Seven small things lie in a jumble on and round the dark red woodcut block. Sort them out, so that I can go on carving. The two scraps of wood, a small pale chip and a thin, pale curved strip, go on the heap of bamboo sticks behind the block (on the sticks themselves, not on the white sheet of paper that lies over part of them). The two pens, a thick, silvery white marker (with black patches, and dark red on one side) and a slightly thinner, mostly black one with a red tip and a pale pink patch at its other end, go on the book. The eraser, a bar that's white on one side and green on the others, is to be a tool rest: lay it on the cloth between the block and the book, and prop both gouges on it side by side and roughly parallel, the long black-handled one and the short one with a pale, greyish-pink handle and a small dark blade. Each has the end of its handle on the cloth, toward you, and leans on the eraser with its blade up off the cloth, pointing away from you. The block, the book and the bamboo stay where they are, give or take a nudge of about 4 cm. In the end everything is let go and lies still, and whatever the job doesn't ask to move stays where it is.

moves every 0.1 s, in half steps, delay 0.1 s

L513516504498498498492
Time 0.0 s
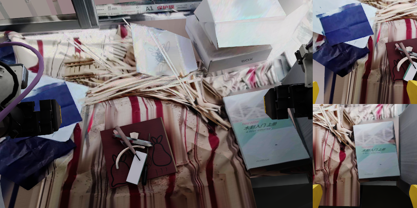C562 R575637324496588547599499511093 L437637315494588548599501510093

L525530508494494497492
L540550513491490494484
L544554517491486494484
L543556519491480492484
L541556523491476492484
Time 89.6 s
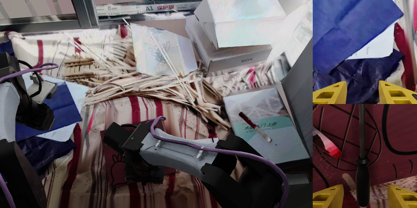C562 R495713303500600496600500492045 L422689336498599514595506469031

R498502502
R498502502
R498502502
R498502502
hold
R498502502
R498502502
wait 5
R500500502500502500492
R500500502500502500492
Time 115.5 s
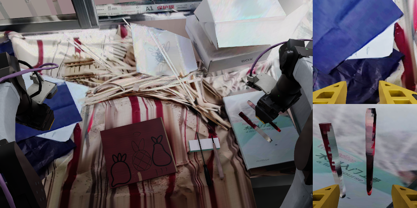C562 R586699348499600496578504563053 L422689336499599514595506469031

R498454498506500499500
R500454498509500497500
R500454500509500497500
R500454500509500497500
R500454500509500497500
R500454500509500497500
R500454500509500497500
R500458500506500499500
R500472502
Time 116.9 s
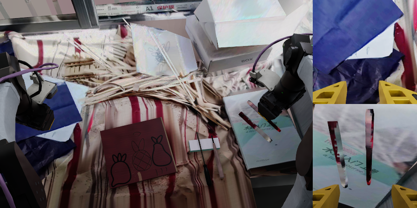C562 R587693347499600499578501563053 L422689336499599514595506469031

hold
hold
hold
hold
hold
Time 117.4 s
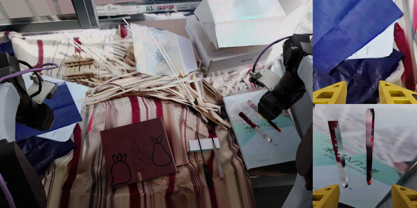C562 R586693347499600499578501563053 L422689336499599514595506469031

hold
hold
hold
hold
hold
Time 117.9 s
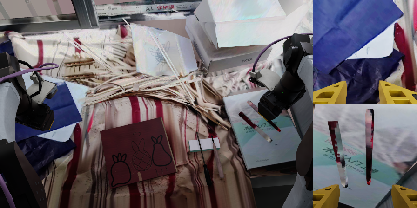C562 R587693347499600499578501563053 L422689336499599514595506469031

done
